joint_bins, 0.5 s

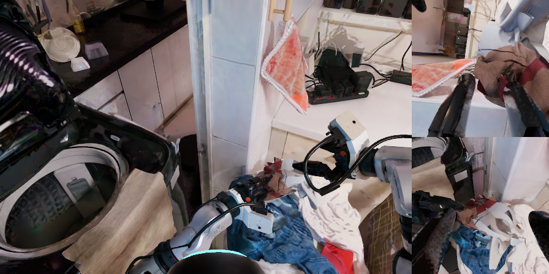R joints -74 -74 11 10 43 77 59, 350 -192 282, 63 56 -54, 65 -76 -2, 75. L joints -54 17 -40 -9 40 15 -33, 355 -110 181, 60 -79 -11, -21 -2 -98, 24. Camera -33 9 700, 73 3 -68, 1 -100 -4

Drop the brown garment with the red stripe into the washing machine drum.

87 105 155 140 119 145 148 255 128 128 128 129 128 128 128 0
